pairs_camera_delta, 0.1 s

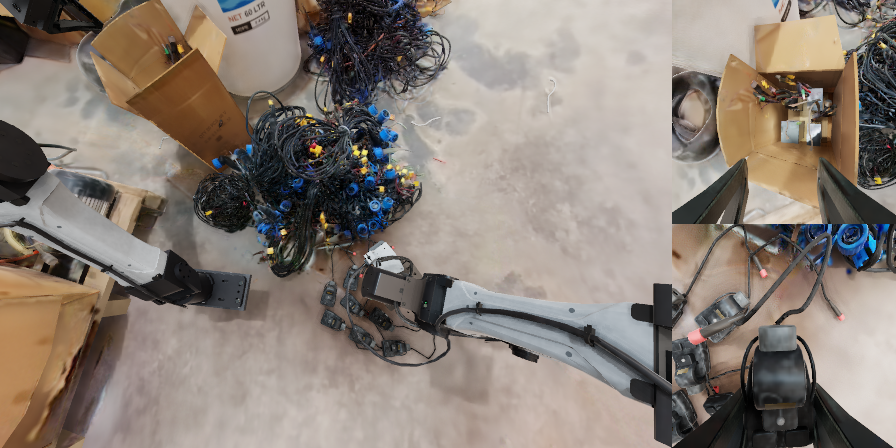R 129 133 593, -12 1 99, 80 -59 10, 41. L -420 -353 385, 19 -30 94, 68 73 9, 50. Camera 738, -4 -23 -97

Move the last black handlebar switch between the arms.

R: position x=-5 y=+29 z=+12 rotation rx=+2.4 ry=-1.1 rz=+1.7 grip=-41 | L: position x=+0 y=+0 z=+0 rotation rx=-0.1 ry=+0.0 rz=+0.0 grip=+1
